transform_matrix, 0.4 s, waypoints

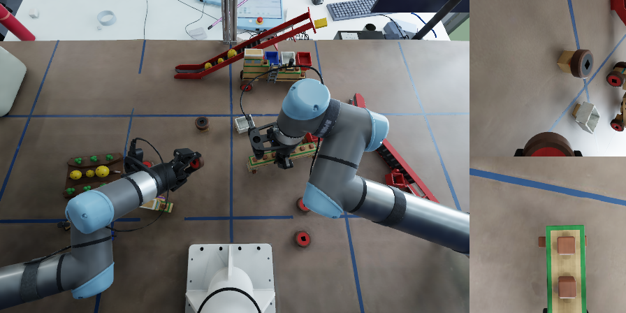R 387 -153 87, -4 -1 -100, 98 21 -4, 32. L 370 108 104, 53 -53 -67, 59 -34 74, 52. Camera 184 -5 699, 32 -2 -95, -3 -100 1
right matrix: -0.210 0.977 -0.037 0.387 0.978 0.210 -0.013 -0.153 -0.005 -0.039 -0.999 0.087; gripper: 0.032
left matrix: 0.611 0.588 0.530 0.370 0.781 -0.337 -0.526 0.108 -0.131 0.735 -0.665 0.104; gripper: 0.052

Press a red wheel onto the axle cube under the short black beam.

right matrix: -0.215 0.976 -0.034 0.392 0.977 0.215 -0.015 -0.154 -0.007 -0.036 -0.999 0.085; gripper: 0.000
left matrix: 0.610 0.589 0.531 0.371 0.782 -0.335 -0.526 0.108 -0.132 0.735 -0.665 0.104; gripper: 0.011
